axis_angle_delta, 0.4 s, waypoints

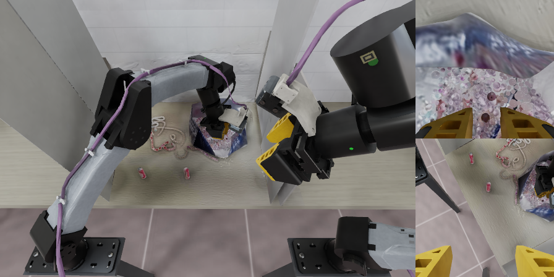R 110 -105 283, 31 60 -74, 88 -47 0, 48. L 357 -54 22, -17 -31 -94, -87 49 0, 18. Camera -81 -9 549, 62 1 -78, 0 -100 -1

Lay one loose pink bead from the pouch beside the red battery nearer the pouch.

right position: 0.0 0.0 0.0; gripper: 4.9
left position: 0.0 0.0 0.0; rotation: -0.31 0.95 -0.06 0.1; gripper: 1.3
